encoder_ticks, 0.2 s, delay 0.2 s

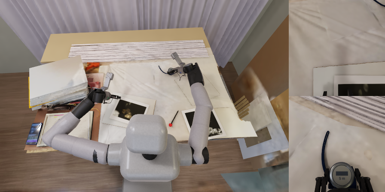R joints 85 20 -97 -24 71 34 34, 736 -198 38, 56 35 -75, 53 -85 -1, 57. L joints -64 73 61 -116 -129 55 45, 448 241 78, 45 -24 -86, -28 -95 12, 47. Camera -149 19 1083, 52 1 -86, 1 -100 -1
3013,2277,943,1773,2858,2431,2432,57,1322,2884,2742,729,577,2669,2556,47

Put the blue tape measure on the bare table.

3072,2295,944,1738,2857,2482,2439,51,1322,2884,2742,729,577,2669,2556,47
